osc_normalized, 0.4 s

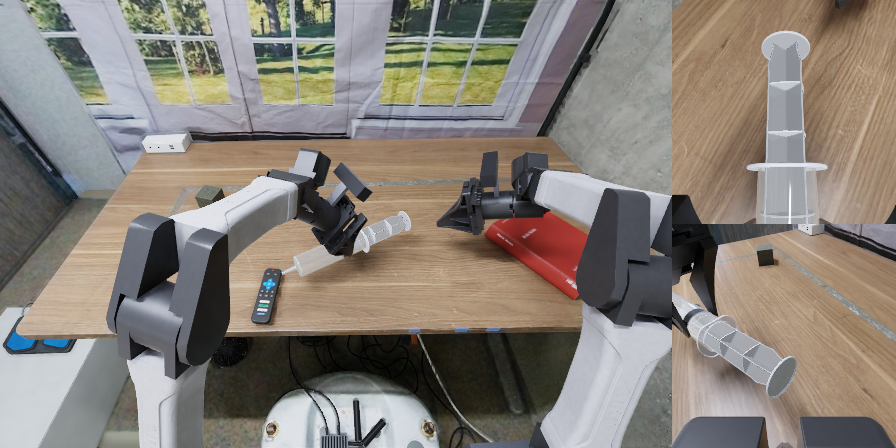R 468 -225 99, 38 84 -38, 90 -44 -7, 0. L 434 5 83, 25 -62 -75, -91 -41 4, 43. Camera -15 34 624, 69 -2 -72, -5 -100 -2

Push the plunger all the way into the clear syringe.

[0.003, 0.023, -0.010, 0.004, 0.003, 0.018, 1.00, -0.077, -0.005, 0.006, -0.002, 0.005, -0.033, 1.00]
